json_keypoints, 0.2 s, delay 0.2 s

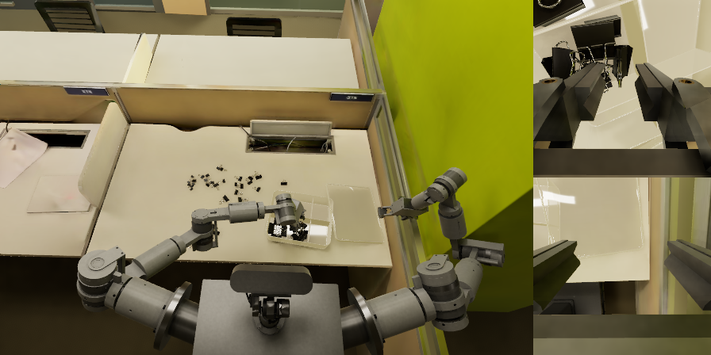R 402 -478 272, 24 3 -97, -4 -100 -4, 74. L 453 -134 81, 18 -27 -95, 88 -39 28, 29. Camera -178 8 1437, 54 1 -84, 4 -100 1
{"right": {"points": [373.1, -481.5, 388.5, 403.5, -430.5, 274.0, 399.9, -524.5, 269.9]}, "left": {"points": [431.5, -101.5, 194.8, 474.4, -143.3, 88.0, 431.8, -124.1, 74.4]}}

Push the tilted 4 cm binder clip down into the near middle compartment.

{"right": {"points": [373.1, -481.6, 388.5, 403.4, -430.5, 274.1, 399.9, -524.5, 269.9]}, "left": {"points": [429.1, -102.5, 185.6, 459.2, -139.2, 74.9, 441.7, -131.3, 69.4]}}
